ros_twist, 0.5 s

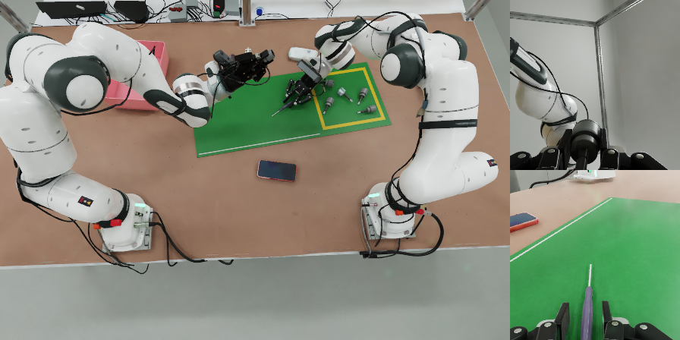R 470 -165 21, -56 71 -43, 79 61 -3, 35. L 423 -46 365, 14 -83 54, -9 54 84, 30. Camera -174 26 1018, 31 -2 -95, -4 -100 1

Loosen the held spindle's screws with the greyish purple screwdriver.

right_twist: {linear: {x: 0.000, y: 0.000, z: -0.005}, angular: {x: 0.01, y: -0.01, z: -0.01}}
right_gripper: {position: 0.034}
left_twist: {linear: {x: 0.000, y: 0.000, z: 0.000}, angular: {x: 0.00, y: 0.00, z: 0.00}}
left_gripper: {position: 0.000}
